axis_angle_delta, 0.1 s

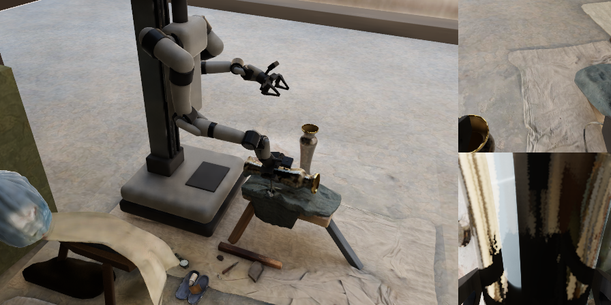R 482 -35 326, 44 37 -82, -6 -90 -43, 73. L 376 312 540, 93 -20 -32, -20 -98 4, 89. Base. Camera 799 -1383 1372, -31 76 -56, 93 38 0

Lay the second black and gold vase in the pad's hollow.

right position: 1.2 0.3 1.4; rotation: 0.03 -0.97 -0.24 2.0; gripper: 3.3
left position: 0.0 0.0 0.0; rotation: 0.40 -0.39 -0.83 0.1; gripper: 9.0
base: 0.0 0.0 0.0
